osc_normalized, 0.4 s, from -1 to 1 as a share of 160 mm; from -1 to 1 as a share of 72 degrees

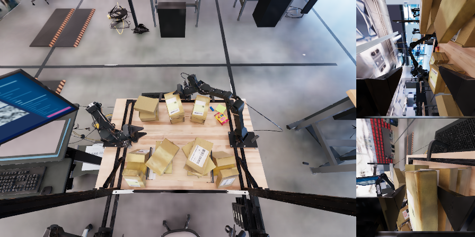R 310 31 187, 0 86 -51, 9 -51 -86, 63. L -34 222 310, 26 -97 -1, 0 1 -100, 78. Camera -302 8 1051, 43 1 -90, 0 -100 -1

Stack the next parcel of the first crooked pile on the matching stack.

[0.026, -0.144, -0.006, -0.042, -0.016, 0.005, -0.66, 0.000, 0.000, 0.000, 0.000, 0.000, 0.000, -0.99]
